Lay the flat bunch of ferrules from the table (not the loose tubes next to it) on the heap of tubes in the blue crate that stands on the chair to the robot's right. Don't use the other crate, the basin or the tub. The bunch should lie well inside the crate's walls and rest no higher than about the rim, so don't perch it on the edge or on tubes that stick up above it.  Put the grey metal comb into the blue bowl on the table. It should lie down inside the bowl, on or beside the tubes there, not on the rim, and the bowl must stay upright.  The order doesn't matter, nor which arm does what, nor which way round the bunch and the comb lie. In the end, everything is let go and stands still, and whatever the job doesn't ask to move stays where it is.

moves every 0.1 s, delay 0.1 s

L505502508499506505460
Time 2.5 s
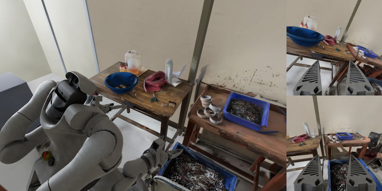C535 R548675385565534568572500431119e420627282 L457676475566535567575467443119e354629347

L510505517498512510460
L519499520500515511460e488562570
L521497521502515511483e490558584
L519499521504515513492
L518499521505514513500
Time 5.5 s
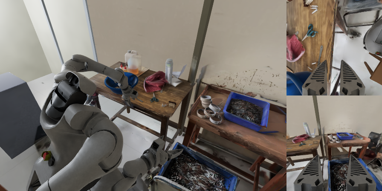C535 R548675385565534568572500431119e420627282 L479702515512591539454540420057e401582483

L519475538504515518500e560457481
L521487522500513514500
L516497514497512513500
L510498508498507508500
L509499508498507507500
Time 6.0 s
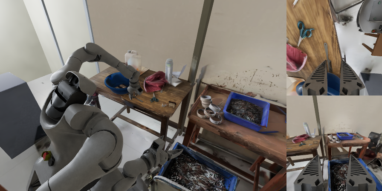C535 R548675385565534568572500431119e420627282 L483698528494592538428522434057e427566476

L506502509496508508500
L506502508496508508500
L504502504498504505500
L503502503498503503500
L502503504497504504500
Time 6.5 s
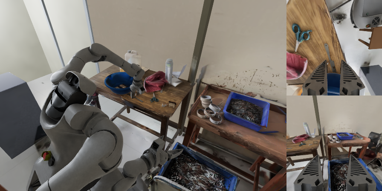C535 R548675385565534568572500431119e420627282 L485698531487593534421511440057e435567474

L502503505496505505500
L503503505496505505500
L502504505497505505500
L501503503498504503500
L500502501
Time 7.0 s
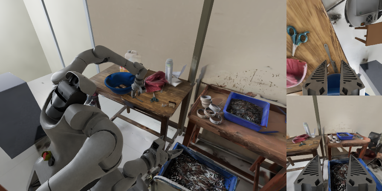C535 R548675385565534568572500431119e420627282 L486699533482594529416501446057e440570472

Le504500497
L499501502e504500497
L503499500
L502499500
L502499499
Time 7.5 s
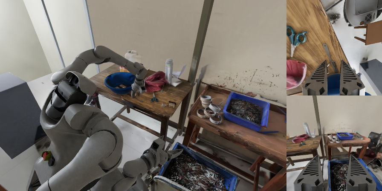C535 R548675385565534568572500431119e420627282 L486700533482594529415500448057e441570472

L502499499
hold
L503504502500494500479
L504509505500488500479
L502514505500486500491
L502515504499486500500
L502515504499487501500
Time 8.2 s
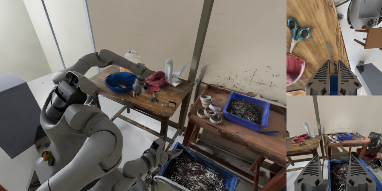C535 R548675385565534568572500431119e420627282 L488702536478594526424501435035e447577470

L502514504500488501500
L501512501500492500500
L500510498499497500500
L499509498e509508492
L500509497e509507492
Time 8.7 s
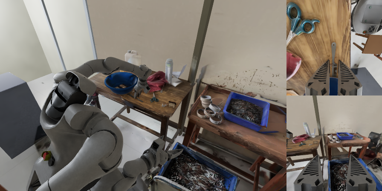C535 R548675385565534568572500431119e420627282 L488706538475594523434501425035e454587466

L506503500
L505505500
L501507499
L500508498
L500508498500500500464
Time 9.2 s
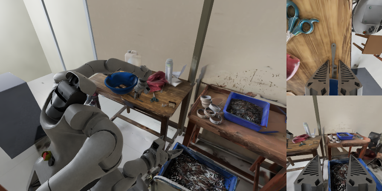C535 R548675385565534568572500431119e420627282 L488708538474594523434500425037e457589464

L500507498500500500464
L500500500500500500483
L500500500
hold
hold
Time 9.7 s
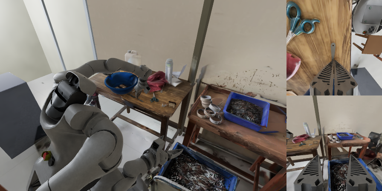C535 R548675385565534568572500431119e420627282 L489707538474594523434500425000e457588464

hold
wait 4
L500500500501500500534
L500500500501500500534
L500500501500500500524
hold
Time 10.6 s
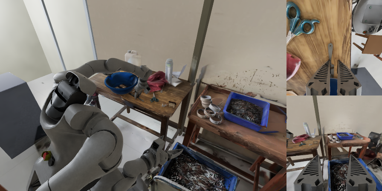C535 R548675385565534568572500431119e420627282 L489707538474594523434500425031e457588464

hold
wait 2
L500502498
L501504497
L501505497
L500506498
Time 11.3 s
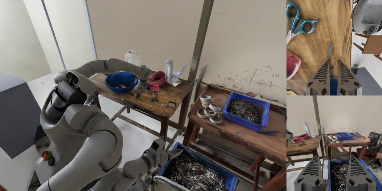C535 R548675385565534568572500431119e420627282 L489708538474594523434500425033e457589464

L500506497
L500507497
L500508497
L500509497
L500509497
L500509497
L500509497
L500509497
L500509497
L500509497
L500509497
L500509497
L500509497
L500509497
L500509497
L500509497
L500509497
L500500497
L500491498
L504493501499501500500
L507496506500501499500
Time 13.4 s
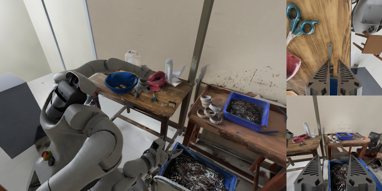C535 R548675385565534568572500431119e420627282 L489706538474594523434500425033e457589463

L508500506500502500500
L504501503
L501504500
L500505500
L500505501
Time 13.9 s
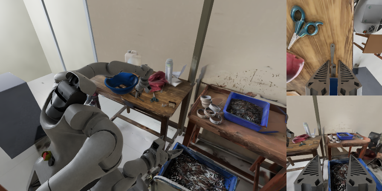C535 R548675385565534568572500431119e420627282 L491706539474594523433500426033e459592461

L500504501
L500504500
L501504500
L501503501
L501503501500500499467
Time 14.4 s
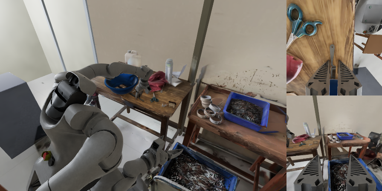C535 R548675385565534568572500431119e420627282 L491708539474594523433499426033e460595461

L501502501500500499468
L500500500500500500482
L500500500500500500483
L500500500500500500483
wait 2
L499499495
L498497489
